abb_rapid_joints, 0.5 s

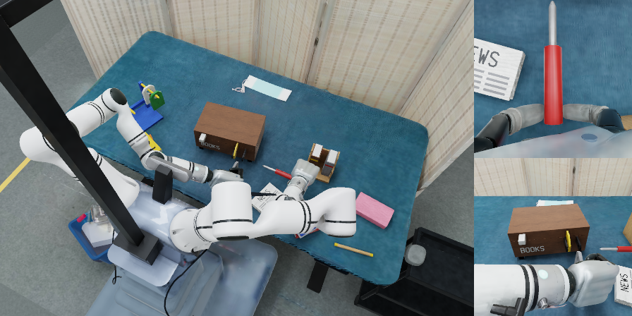R joints 32 -82 12 -100 -35 61 -44, 389 -280 51, 6 35 -94, 100 -6 4, 16, tips -1 97 117, -15 112 148, -15 87 76, -34 79 72, -51 80 66. L joints -63 -110 -12 -94 43 37 141, 306 -78 57, 63 11 -77, -10 -97 -23, 8, tips 0 96 115, 21 110 146, 21 87 84, 37 78 73, 54 80 67. Camera -237 -341 1155, 48 22 -85, 42 -91 1
T_ROB_R: MoveAbsJ [31.6,-81.6,11.9,-100.1,-34.5,61.4,-44.2], vmax, fine, tool0;
T_ROB_R: g_MoveTo 15.9;
T_ROB_R: Set_thumb [-1.4,97.1,117.1];
T_ROB_R: Set_index [-14.6,112.5,147.9];
T_ROB_R: Set_middle [-15.4,86.7,76.4];
T_ROB_R: Set_ring [-34.2,78.5,72.4];
T_ROB_R: Set_little [-51.5,80.5,66.2];
T_ROB_L: MoveAbsJ [-63.2,-109.9,-11.6,-94.4,43.3,36.9,141.2], vmax, fine, tool0;
T_ROB_L: g_MoveTo 8.1;
T_ROB_L: Set_thumb [-0.1,96.2,114.8];
T_ROB_L: Set_index [20.9,109.8,145.5];
T_ROB_L: Set_middle [21.2,86.7,83.8];
T_ROB_L: Set_ring [37.0,77.7,72.6];
T_ROB_L: Set_little [54.3,79.9,67.2];

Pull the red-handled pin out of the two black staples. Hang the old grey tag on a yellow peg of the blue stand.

T_ROB_R: MoveAbsJ [32.6,-85.3,11.7,-91.9,-31.1,57.7,-43.2], vmax, fine, tool0;
T_ROB_R: g_MoveTo 0.0;
T_ROB_R: Set_thumb [-1.5,97.0,117.3];
T_ROB_R: Set_index [-14.6,112.2,147.9];
T_ROB_L: MoveAbsJ [-57.2,-96.9,-7.0,-108.3,48.8,38.0,142.1], vmax, fine, tool0;
T_ROB_L: g_MoveTo 0.0;
T_ROB_L: Set_thumb [0.0,96.0,115.2];
T_ROB_L: Set_index [20.9,109.9,145.6];
